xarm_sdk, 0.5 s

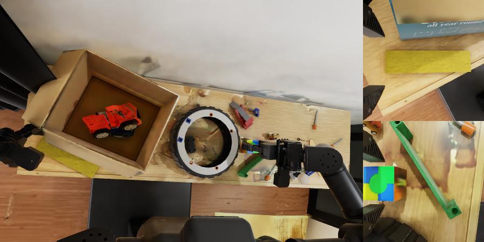R 307 -363 44, 16 2 -99, -12 99 0, 74. L 241 455 97, 1 -20 -98, -90 43 -10, 82. Camera 277 230 1019, 9 -27 -96, 8 -96 28
right.set_servo_cartesian([306.7, -362.8, 44.0, 179.9, 9.3, -173.4])
right.set_gripper_position(583)
left.set_servo_cartesian([241.2, 454.6, 96.7, -174.1, -10.2, -116.4])
left.set_gripper_position(647)

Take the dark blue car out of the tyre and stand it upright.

right.set_servo_cartesian([297.8, -363.8, 109.9, 180.0, 9.4, -173.4])
right.set_gripper_position(582)
left.set_servo_cartesian([241.1, 454.5, 96.5, -174.1, -10.1, -116.4])
left.set_gripper_position(646)
